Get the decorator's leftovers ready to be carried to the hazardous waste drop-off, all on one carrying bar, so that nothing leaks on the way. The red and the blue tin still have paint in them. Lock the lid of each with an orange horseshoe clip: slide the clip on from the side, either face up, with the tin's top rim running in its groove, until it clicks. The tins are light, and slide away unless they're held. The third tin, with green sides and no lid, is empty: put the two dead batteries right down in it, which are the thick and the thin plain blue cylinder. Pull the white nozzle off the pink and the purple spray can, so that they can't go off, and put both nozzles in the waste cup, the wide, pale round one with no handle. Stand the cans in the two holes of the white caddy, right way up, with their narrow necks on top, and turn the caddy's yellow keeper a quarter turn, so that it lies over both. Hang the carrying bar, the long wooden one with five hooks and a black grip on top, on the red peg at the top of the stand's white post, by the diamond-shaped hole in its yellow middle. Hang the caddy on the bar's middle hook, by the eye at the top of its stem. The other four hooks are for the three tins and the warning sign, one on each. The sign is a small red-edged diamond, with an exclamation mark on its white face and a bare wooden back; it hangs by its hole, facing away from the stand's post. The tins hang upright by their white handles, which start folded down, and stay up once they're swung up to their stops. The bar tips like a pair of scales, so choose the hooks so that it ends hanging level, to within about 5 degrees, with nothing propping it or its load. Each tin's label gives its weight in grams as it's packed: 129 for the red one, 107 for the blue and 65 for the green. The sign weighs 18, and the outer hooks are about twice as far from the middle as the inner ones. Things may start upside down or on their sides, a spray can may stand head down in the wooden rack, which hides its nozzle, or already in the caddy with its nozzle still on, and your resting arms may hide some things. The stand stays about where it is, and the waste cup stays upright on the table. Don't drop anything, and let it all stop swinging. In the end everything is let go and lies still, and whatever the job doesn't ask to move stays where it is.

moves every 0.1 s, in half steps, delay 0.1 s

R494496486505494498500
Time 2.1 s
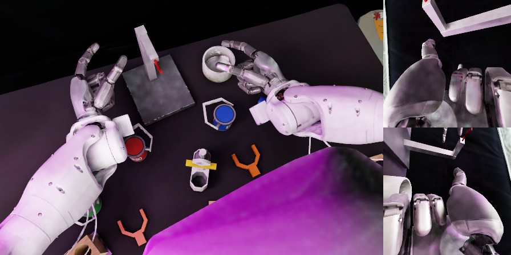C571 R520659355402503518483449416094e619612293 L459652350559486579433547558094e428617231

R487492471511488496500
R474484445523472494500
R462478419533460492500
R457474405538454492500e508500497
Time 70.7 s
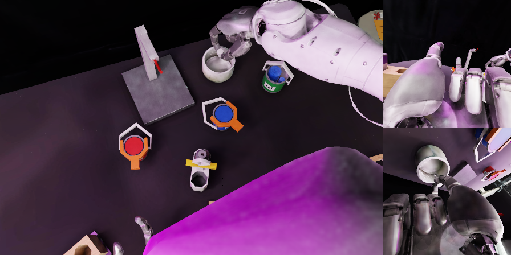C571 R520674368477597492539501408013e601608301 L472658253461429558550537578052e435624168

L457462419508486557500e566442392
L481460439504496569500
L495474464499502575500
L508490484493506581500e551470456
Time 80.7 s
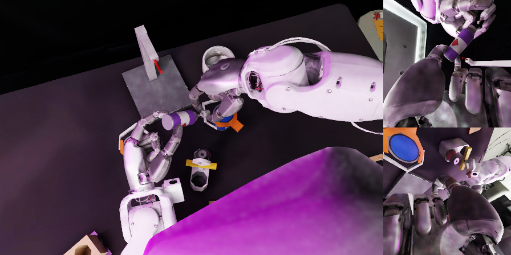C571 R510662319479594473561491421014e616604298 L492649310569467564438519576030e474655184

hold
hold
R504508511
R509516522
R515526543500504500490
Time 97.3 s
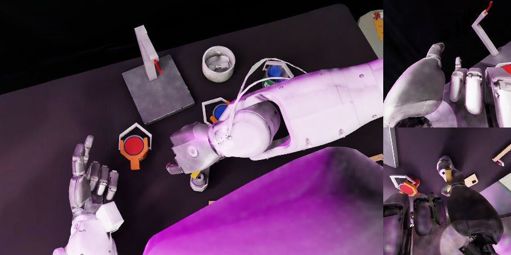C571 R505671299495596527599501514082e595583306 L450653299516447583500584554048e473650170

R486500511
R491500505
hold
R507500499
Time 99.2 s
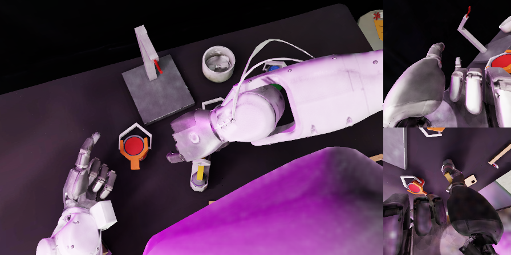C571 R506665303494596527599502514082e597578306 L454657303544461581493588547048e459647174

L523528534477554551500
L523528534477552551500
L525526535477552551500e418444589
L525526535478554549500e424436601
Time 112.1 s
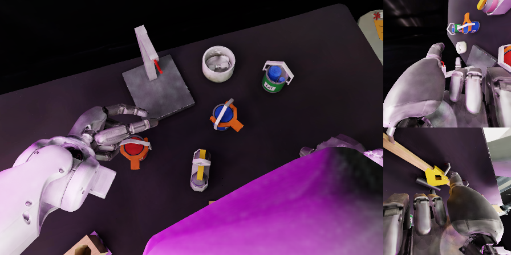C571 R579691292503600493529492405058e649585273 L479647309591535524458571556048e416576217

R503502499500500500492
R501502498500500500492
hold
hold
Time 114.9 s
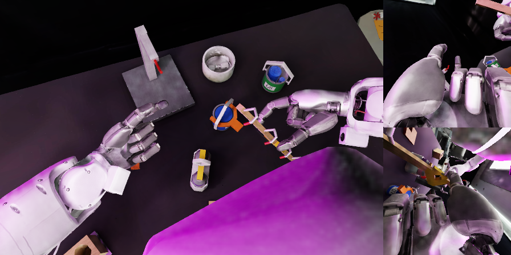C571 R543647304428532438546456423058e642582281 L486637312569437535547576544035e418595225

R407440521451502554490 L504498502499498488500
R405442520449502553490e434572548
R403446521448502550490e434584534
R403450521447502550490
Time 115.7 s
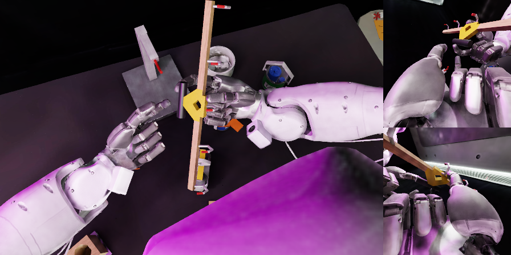C571 R505625316437436456577455455058e612606299 L487636312563432536553572544035e419597226

R485492504492500507490e496532489
hold
hold
hold
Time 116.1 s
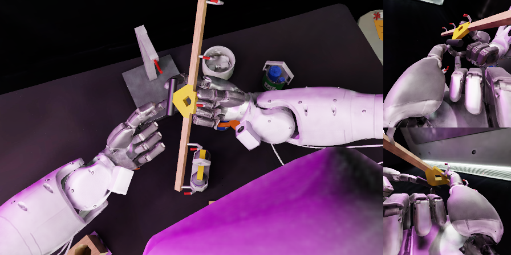C571 R502624317440431460579457457058e609611298 L487636312563432536553572544035e419596226

hold
L505496498
L513490497
L520486496499500502500
L523484494
L519484494
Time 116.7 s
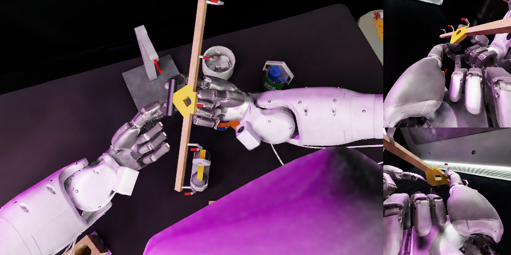C571 R502624317440431460579457457058e609611298 L491634311564432536552573544035e419596226

L515486496501498503500
L508494497501498503472
L503498499500500500472
L500500500500502500495
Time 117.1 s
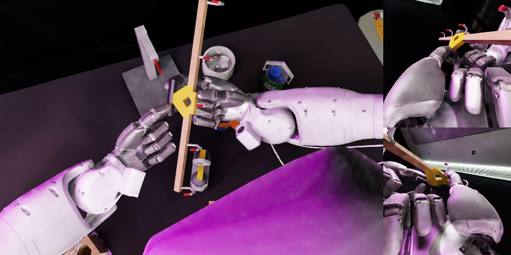C571 R502624317440431459579457457058e609611298 L493632311564433537551573545014e418595226

L500500500500502500495
L501500498500500500495
hold
hold
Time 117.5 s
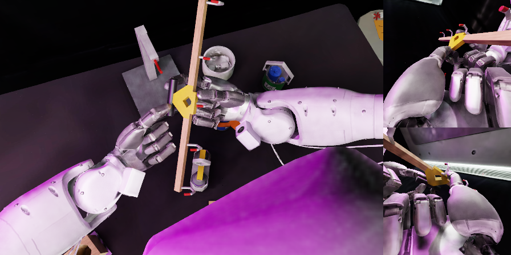C571 R502624317440431459579457457058e609611298 L493632311564433537552573544013e418595226

hold
hold
R500500500500500500517
R500500500500500500517
R500500500500500500510
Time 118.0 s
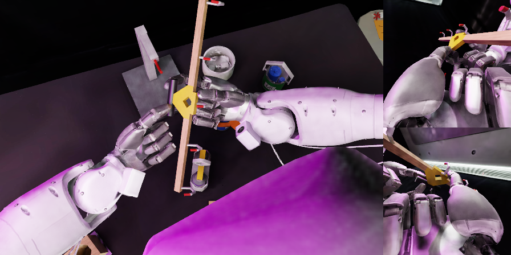C571 R502624317440431459579457457064e609611298 L493632311564433537552573544013e418595226

hold
hold
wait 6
R509504513
R516506526
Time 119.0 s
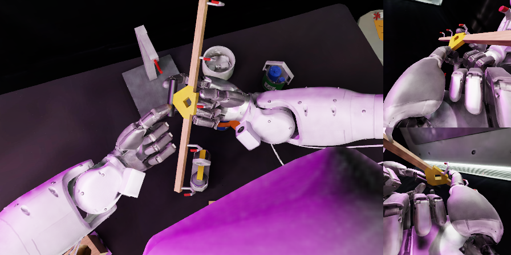C571 R503624318440431459579457457070e610612297 L493632311564433537552573544013e418595226

R530508535504500497500
R541508540506498496500e524518483
R566506519522492491500e550508475 L497500505505502509490
R589506499537488485500 L496500509506502519490
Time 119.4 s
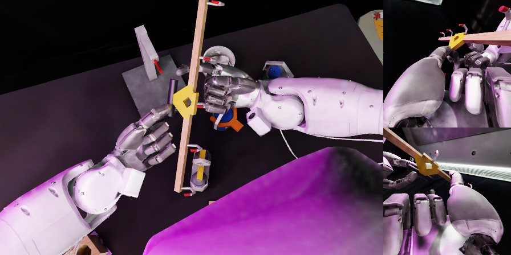C571 R510625324439435454579457456070e614612296 L493632311565433536551574545013e418594226

R599506493549484477500 L493498519513506537490
R601510485556480472500 L489498528520510554490
R585520482560478465500e554470475 L483498534526512569490
R568528480562476459500e545474477 L481498538529514577490
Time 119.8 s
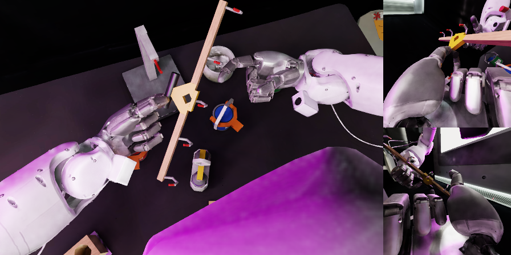C571 R530627321439471426578460451070e626603292 L490633315586455525527581552013e419589227

R549530486564476460500 L482496540529514577490
R532528494567478464500 L483496539529512577490
R522520500569482474500 L483496539529512577490
R519510503569486483500 L482496540529514577490
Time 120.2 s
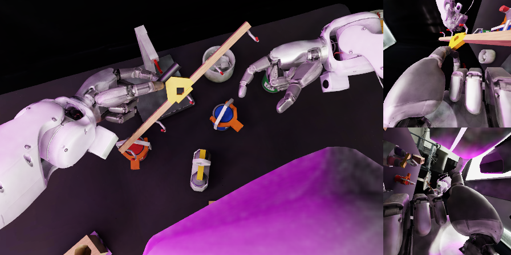C571 R539634317453529417576465445070e633597289 L485633324599509511486571569013e421578230

R533498496558492495496 L485496535526512569490
R550492493549496504500 L487496531523510562490
R546492492533498505500 L491498522515508543490
R538494492520500505500 L494498513510504525490e506490505
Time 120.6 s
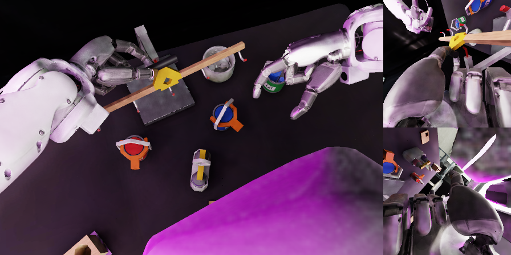C571 R547635315458562434578487439069e641591283 L481632332584553508464544582013e425567235

R520498496509500504500 L496500505505502512490e500502500
R505500498
hold
hold
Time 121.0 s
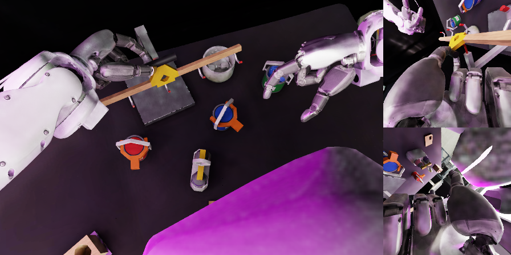C571 R551634314457565438579493438069e644590279 L480632333580559509462539584013e426566235

hold
L500502504
L498504508503498499490
L497506512
L493508514
L496508513
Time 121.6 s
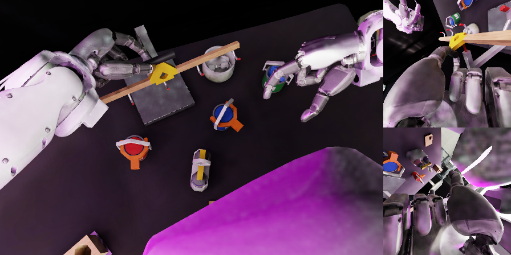C571 R551634314457565438579493438069e644590279 L480633335580559511461538584013e426567236

L496508513
L494508513
L494508513
L498504508514500507490
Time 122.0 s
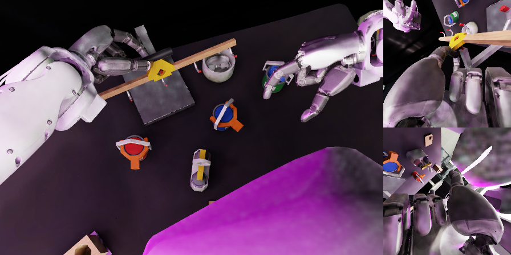C571 R551634314457565438579493438069e644590279 L478635338580559511461538584013e427568238

L500502504529500514490
L500502500534500517490
L502502496536500518490
L502502496530500512490
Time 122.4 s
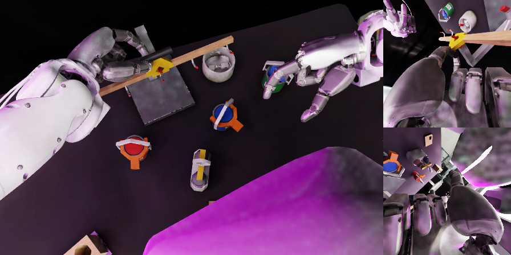C571 R551634314457565438579493438069e644590279 L478635339573564524458514590013e426569238

L502504496522500509490
L500504496511500505490
hold
hold
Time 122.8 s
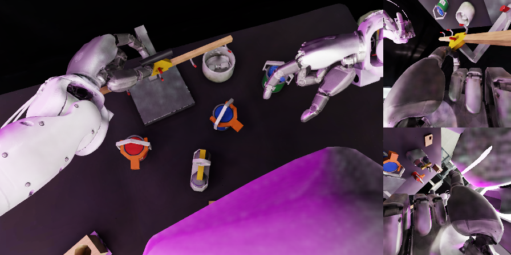C571 R551634314457565438579493438069e644590279 L478636338570564532458500591013e426570237

hold
L500500500500500500522
L500500500500500500522
L500500500500500500515
hold
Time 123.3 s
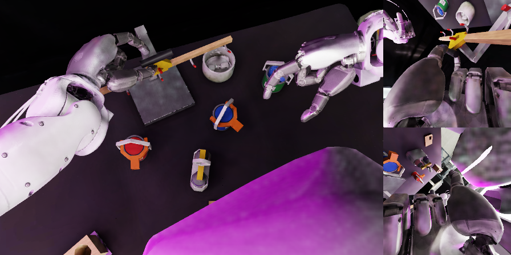C571 R551634314457565438579493438069e644590279 L478636338570564532458500591029e426570237

hold
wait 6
L500486500
L500470500
L501454498497498496500
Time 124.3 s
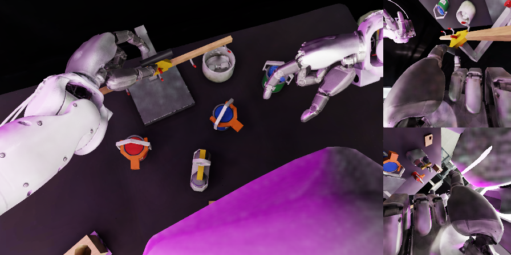C571 R551634314457565438579493438069e644590279 L478634338570564532458500591030e425569236

L502444496494498495500
L508456484476494477500
L515468474459488462500
L518472469451486454500
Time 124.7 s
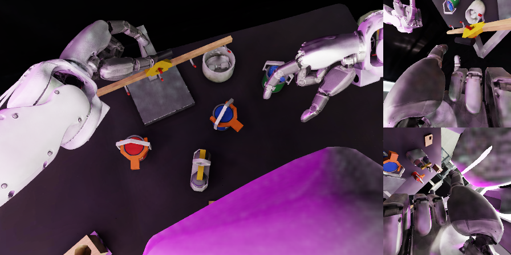C571 R551634314457565438579493438069e644590279 L480624335577559526456518588030e424566231

L520472463448486448500
L520486463444486446500
L520498463444488446500
L520514463446488447500
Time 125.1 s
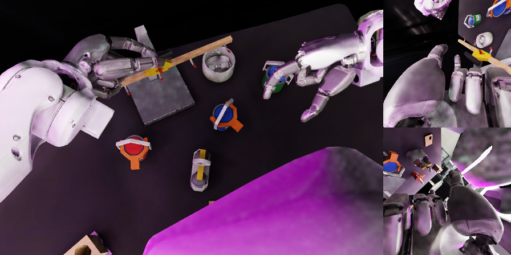C571 R551634314457565438579493438069e644590279 L485620327593533516465567565030e422568227

L520524463445488444500
L521528461445488444500
L519528461447488445500
L521530461448486443500
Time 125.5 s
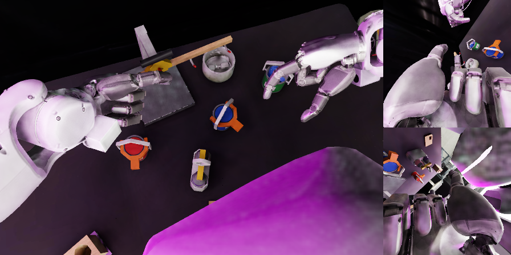C571 R551634314457565438579493438069e644590279 L491624318598498519497596528030e419574226

L521530461448486443500e495524496
L522530460449484441510e495524496
L522530460451482440510
L520532459451482440512
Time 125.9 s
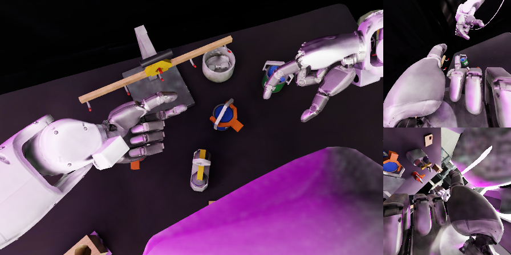C571 R551634314457565438579493438069e644590279 L496629309586466538540591492037e418581224

L522532460451482440509
L522540460453478441511
L523548458453476441509
L523566458455472442500
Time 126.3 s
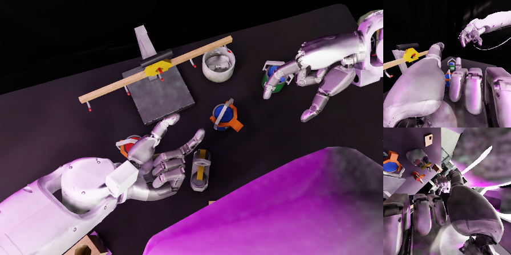C571 R551634314457565438579493438069e644590279 L501636301558451566578556473052e417591222

L523580458457470443500
L523578462462472450500
L521574466467476457500
L513552478477484471500
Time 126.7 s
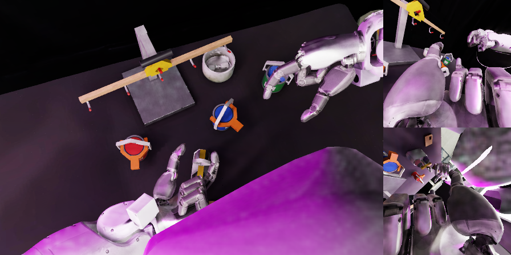C571 R551634314457565438579493438069e644590279 L505651293521459589598512482054e420605224

L509530487486490484500
L504512493495496493500
L501504498e500508491
hold
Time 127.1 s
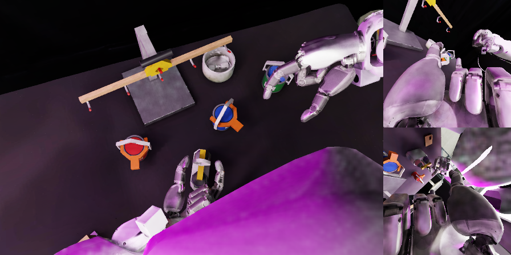C571 R551634314457565438579493438069e644590279 L507657291512465593599500488054e422611224

hold
hold
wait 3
L499508502
L501516503
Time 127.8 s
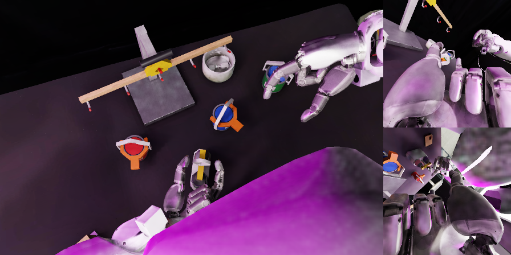C571 R551634314457565438579493438069e644590279 L507657291512465593599500488054e422612224

L502522505500498500500
L501526507
L500524504
L501520503e507520495
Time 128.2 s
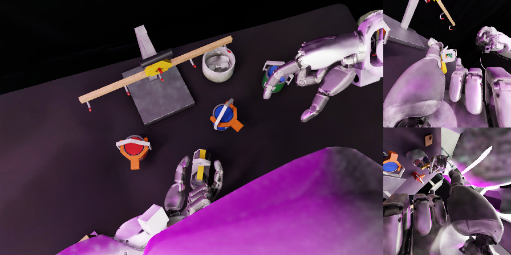C571 R551634314457565438579493438069e644590279 L507662292511465593599500489054e424615225

L501510503500498500470e504514491
L500502500500498500470
L500500500500500500490
L500500500501500498490
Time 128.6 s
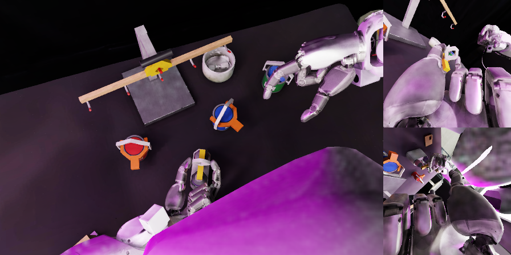C571 R551634314457565438579493438068e644590279 L507664292510465593599500489038e425617224

L500500500501500498490
hold
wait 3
L500484500
L500468500
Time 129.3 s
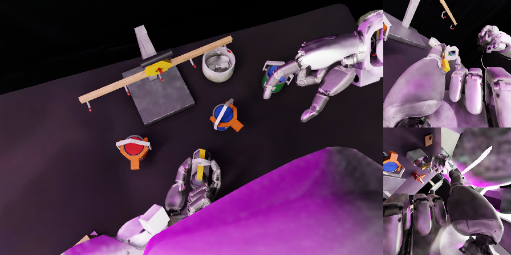C571 R551634314457565438579493438068e644590279 L507663292510465593599500489038e425617224

L493466514500494500490
L486468529500488500490
L469468558500476500490
L456470585501464503490
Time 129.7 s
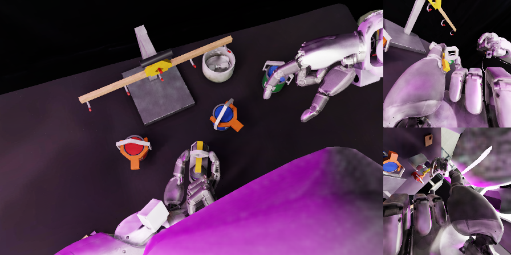C571 R551634314457565438579493438068e644590279 L504657297503466594600500497038e423615224

L452468599501460503490e514516518
L452468603502458501490e520520523
L453472595500460500490
L459472589500462500490
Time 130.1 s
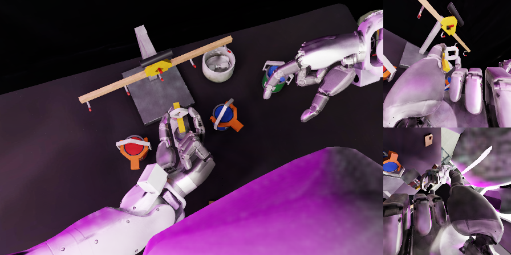C571 R551634314457565438579493438068e644590279 L494650319475466590596501528038e426617228

L469478563502474501490
L484486537503486499490
L491494518500492500490
L498496504
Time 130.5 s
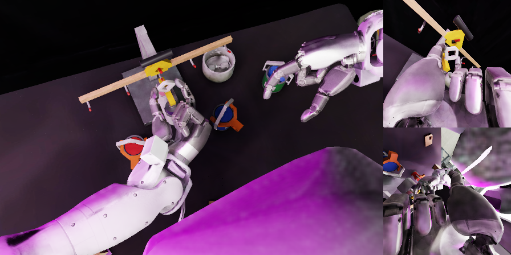C571 R551634314457565438579493438068e644590279 L488647331459465585590501544038e430618234

hold
hold
hold
L496502503503502499490
L496506505506502501490
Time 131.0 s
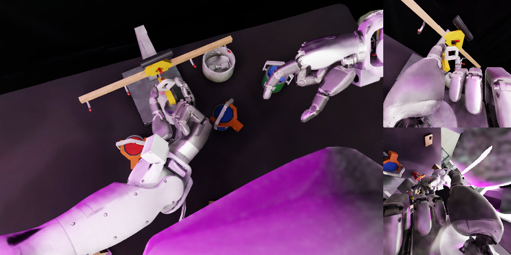C571 R551634314457565438579493438068e644590279 L488647331459465584590501544038e430618235

L493508510
L495508515
L492506516
L494506513
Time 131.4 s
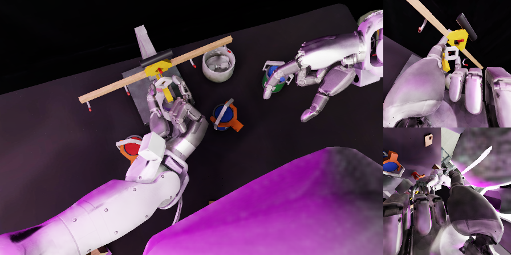C571 R551634314457565438579493438068e644590279 L487648334460463584590501543038e431619235

L495508511
L497508510
L497506510
L496506509
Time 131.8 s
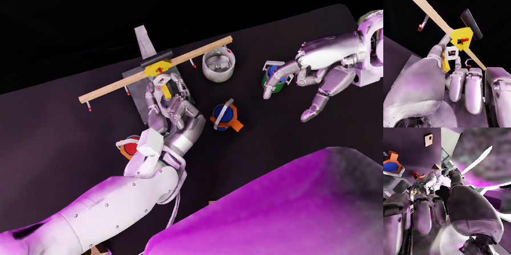C571 R551634314457565438579493438068e644590279 L486650336460463584590501543038e432620236

L496504509
L497502510
L499506506
L499510502
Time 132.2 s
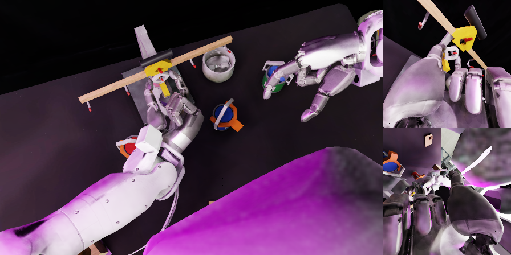C571 R551634314457565438579493438068e644590279 L485651338460463584590501543038e433620237

L500508500
hold
hold
hold
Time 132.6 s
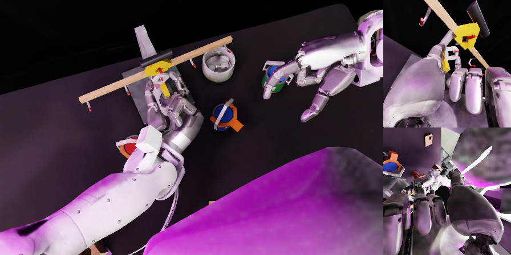C571 R551634314457565438579493438068e644590279 L485652338460463584590501543038e433621237

L500498500500500500521
L500500500500500500521
L500500500500500500512
hold
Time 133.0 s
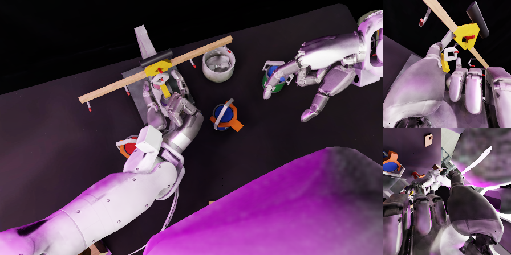C571 R551634314457565438579493438068e644590279 L485652338460463584590501543053e433621237

hold
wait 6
R494512490504496497500 L503492490
R487522480509492495500 L507484481
R471546459519484494500 L511474468
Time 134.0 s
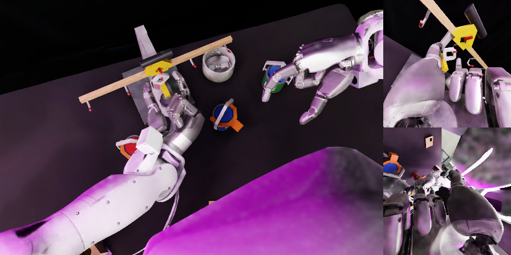C571 R550636312459567438580493440068e644590280 L485651337460463584590501543054e432620236

R460568440525476490500 L514468458
R452578430528472489500 L494480448503500495500
R449582426531472491500 L476492439506500492500
R448582423533470492500 L462500419
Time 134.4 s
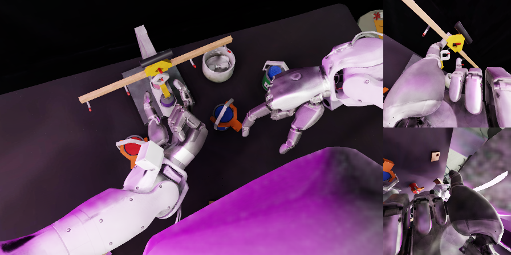C571 R542652299475581447589498455068e639594284 L486646326459463583590497543054e428617230

R448584423533466492500 L454500404
R448582423531464495500 L454500408499498502500
R448582423533462496500 L458500417496498505500
R451578427532464498500 L470502443496500505500e482482438
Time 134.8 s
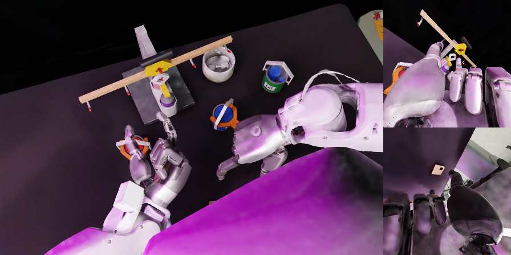C571 R531671283492594466598501479068e630600291 L477646307459463583590497543054e420613216

R452572430530466499500 L481502466497500505500e490490457
R467550450521476499500 L493500483
R481530471512486499500 L497500496
R492514489505494498500
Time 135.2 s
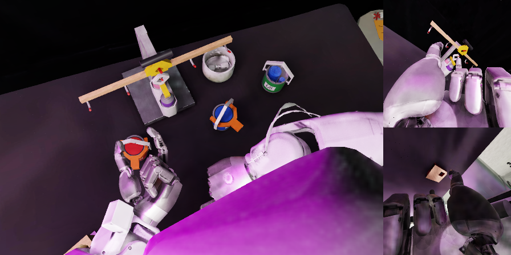C571 R524684271498599483600502501068e618607296 L474646301460463584590501544054e418610208

R497504496e489494508
Re493492505
hold
hold
